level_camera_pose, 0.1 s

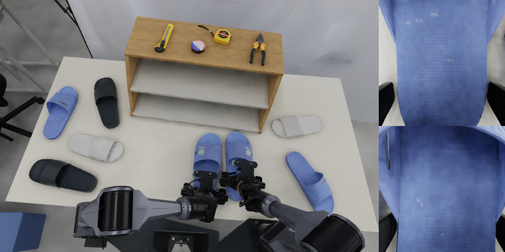R 215 870 180, 5 90 44, 99 1 -13, 99. L 79 866 131, 6 93 36, 99 -2 -14, 98. Camera 893, 3 91 42, 100 -3 0
R554718295505590544599501487099 L520716283506593536599498486098

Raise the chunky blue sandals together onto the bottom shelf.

R554719293506591542599500486099 L519718282505593535599499486099
